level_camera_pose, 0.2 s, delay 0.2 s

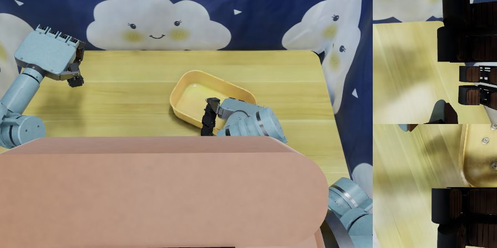R 110 783 356, -29 80 -53, -65 -57 -50, 143, tips -77 -43 123, -126 -204 91, -100 -216 88, -14 -81 61, 5 -92 53. L -290 679 497, -16 99 2, -10 -4 99, 18, tips -72 83 100, -69 107 104, -47 120 105, -12 82 60, 8 91 52. Camera 846, 1 90 44, 100 -1 0
R527696339471580447435443450143t500500500i500500500m500500500r500500500l500500500 L427670374484599502490496599018t500500500i500500500m500500500r500500500l500500500

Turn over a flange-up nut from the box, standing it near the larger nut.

R527696338472580447435444449145i500501501m500501501 L427670374484599502490496599019t501500500m500499500r500500501l500500501
